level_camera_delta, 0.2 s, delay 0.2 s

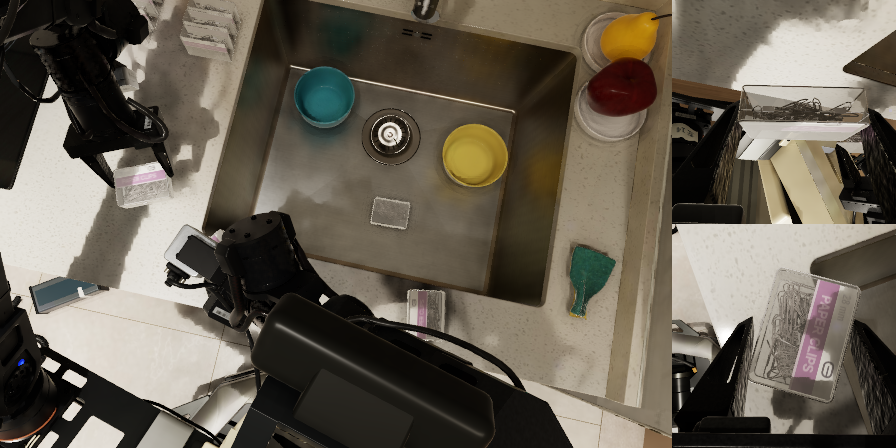R -141 620 49, -54 76 35, 54 -1 84, 56. L -252 612 160, 11 85 -52, 98 -1 20, 67. Camera 903, 0 99 16, 100 0 0

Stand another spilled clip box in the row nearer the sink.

R462527494499467501481 L500500500500500500488
